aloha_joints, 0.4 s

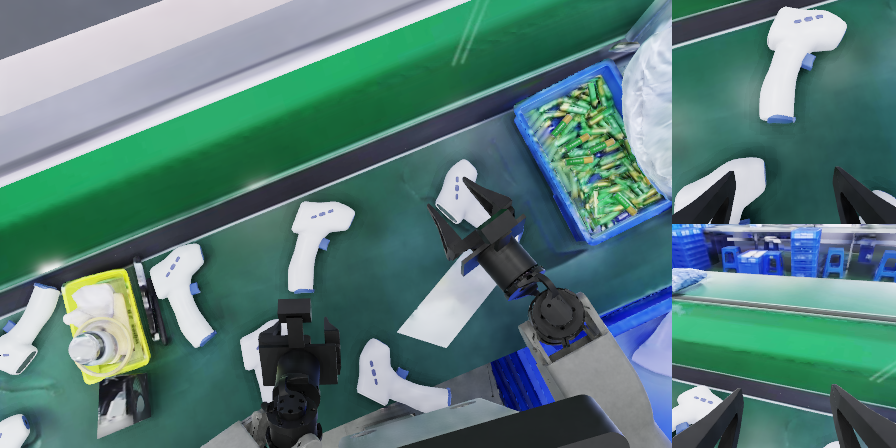R joints 38 -14 5 131 -6 -13 9, 393 -138 197, 91 37 -20, 37 -93 0, 58. L joints -13 51 -48 -136 64 29 -58, 282 104 99, 58 -18 -80, -24 -97 4, 64. Camera 245 62 1303, 14 -4 -99, -26 -96 0
[-0.222, 0.890, -0.844, -2.375, 1.110, 0.498, -1.004, 0.71, 0.659, -0.243, 0.094, 2.284, -0.101, -0.230, 0.154, 0.64]

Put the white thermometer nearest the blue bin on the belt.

[-0.563, 0.847, -0.643, -2.427, 0.933, 0.449, -1.017, 0.72, 0.659, -0.243, 0.094, 2.284, -0.101, -0.230, 0.154, 0.65]
